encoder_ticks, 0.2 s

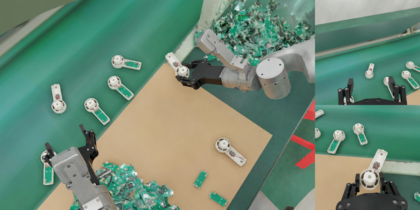R joints 40 54 -85 -104 71 3 -33, 470 -140 81, 77 30 -57, 36 -93 0, 38. L joints 20 14 1 -120 -11 23 -4, 467 219 215, 96 -15 -24, -16 -99 -2, 71. Camera 219 182 804, 29 -25 -92, -65 -76 0
2502,2667,1086,862,2853,2078,1677,38,2271,2202,2054,682,1919,2310,2007,71

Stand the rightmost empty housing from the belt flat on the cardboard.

2485,2734,1057,815,2807,2056,1739,28,2271,2202,2054,682,1919,2310,2007,71
